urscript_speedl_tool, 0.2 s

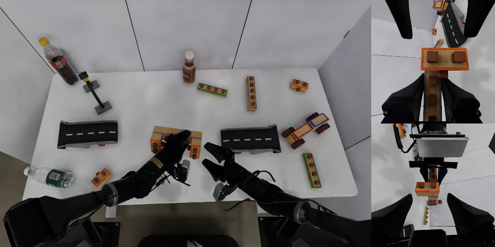R 68 693 222, -76 18 63, 3 -95 30, 80. L 3 700 280, 62 26 74, -5 95 -30, 31. Camera 852, 0 90 43, 100 0 0

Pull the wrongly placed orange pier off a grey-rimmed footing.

speedl(in_tool([0.013, -0.022, 0.011, 0.03, 0.10, 0.01]), a=5) # right
rq_move(48) # right
speedl(in_tool([0.000, 0.000, 0.000, 0.00, 0.00, 0.00]), a=5) # left
rq_move(204) # left
